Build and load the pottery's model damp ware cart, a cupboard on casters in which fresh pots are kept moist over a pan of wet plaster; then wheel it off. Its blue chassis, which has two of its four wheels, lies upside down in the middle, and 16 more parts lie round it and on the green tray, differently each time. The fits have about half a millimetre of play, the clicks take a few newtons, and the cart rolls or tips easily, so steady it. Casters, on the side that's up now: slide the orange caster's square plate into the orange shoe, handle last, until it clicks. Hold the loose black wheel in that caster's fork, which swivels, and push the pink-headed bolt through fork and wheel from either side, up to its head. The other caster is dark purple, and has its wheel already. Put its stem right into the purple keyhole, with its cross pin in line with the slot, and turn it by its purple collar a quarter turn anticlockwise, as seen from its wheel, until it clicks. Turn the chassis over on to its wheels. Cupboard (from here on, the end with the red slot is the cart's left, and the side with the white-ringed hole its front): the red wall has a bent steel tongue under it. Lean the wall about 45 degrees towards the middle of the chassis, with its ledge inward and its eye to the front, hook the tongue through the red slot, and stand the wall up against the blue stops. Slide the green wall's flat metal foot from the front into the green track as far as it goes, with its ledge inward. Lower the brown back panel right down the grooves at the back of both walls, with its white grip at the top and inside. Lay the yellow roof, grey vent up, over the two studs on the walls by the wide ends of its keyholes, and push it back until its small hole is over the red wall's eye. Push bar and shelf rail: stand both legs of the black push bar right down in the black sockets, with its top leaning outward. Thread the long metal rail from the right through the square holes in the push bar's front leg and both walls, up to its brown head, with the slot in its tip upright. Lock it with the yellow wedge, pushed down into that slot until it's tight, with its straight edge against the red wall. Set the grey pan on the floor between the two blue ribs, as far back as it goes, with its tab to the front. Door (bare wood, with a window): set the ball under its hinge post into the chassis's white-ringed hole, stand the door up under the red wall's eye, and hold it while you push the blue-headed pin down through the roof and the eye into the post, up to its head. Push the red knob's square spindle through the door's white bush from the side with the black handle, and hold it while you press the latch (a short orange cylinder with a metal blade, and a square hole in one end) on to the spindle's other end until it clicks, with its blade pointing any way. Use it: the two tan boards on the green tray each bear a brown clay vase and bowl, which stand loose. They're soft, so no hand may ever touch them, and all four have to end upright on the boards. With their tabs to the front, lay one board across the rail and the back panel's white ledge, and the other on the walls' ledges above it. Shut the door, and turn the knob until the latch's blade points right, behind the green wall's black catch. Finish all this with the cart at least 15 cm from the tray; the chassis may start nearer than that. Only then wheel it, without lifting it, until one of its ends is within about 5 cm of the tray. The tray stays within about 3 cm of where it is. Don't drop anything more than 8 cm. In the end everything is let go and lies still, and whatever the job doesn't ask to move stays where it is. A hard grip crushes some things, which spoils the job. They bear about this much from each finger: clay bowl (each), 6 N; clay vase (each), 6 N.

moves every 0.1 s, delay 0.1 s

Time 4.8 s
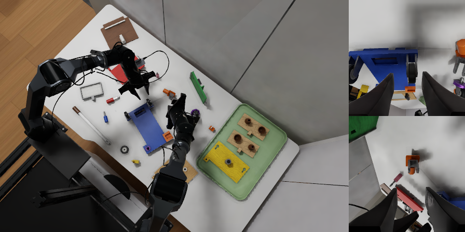C578 R496775324479569569462559429038 L465777332522588457587502550039

R501511508 L506506493
R501510508 L505505494
R500509507500501500500 L505504494
R500507507 L504504494
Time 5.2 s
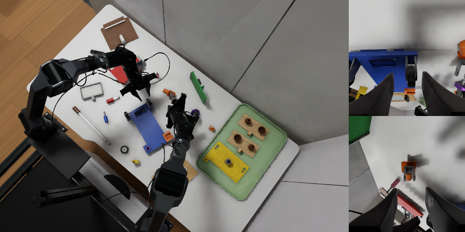C578 R496780326479570568460558429038 L466779331522588458587502550039

R500504506 L503504495
R500503507 L503503495
R499503508 L502502495
R499503509 L502502495
